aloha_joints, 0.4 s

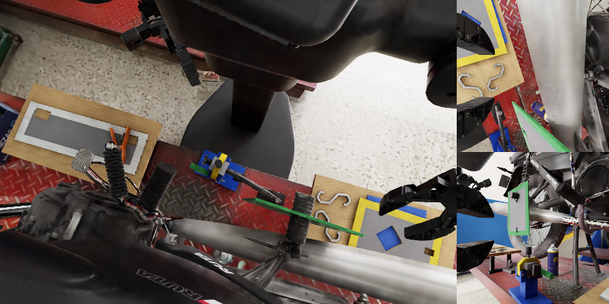R joints 64 -45 33 -94 -92 -18 72, -33 -153 231, 72 70 0, 0 0 -100, 35. L joints -13 134 -91 -140 70 -28 -5, 180 378 328, 52 -34 -79, -38 -91 15, 66. Camera 246 31 926, -16 -5 -99, -30 95 0
[-0.224, 2.330, -1.590, -2.447, 1.229, -0.484, -0.087, 0.63, 1.114, -0.780, 0.576, -1.635, -1.604, -0.320, 1.262, 0.33]

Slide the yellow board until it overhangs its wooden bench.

[-0.237, 2.082, -1.701, -2.389, 1.552, -0.445, 0.250, 0.97, 1.114, -0.780, 0.576, -1.635, -1.604, -0.320, 1.262, 0.33]
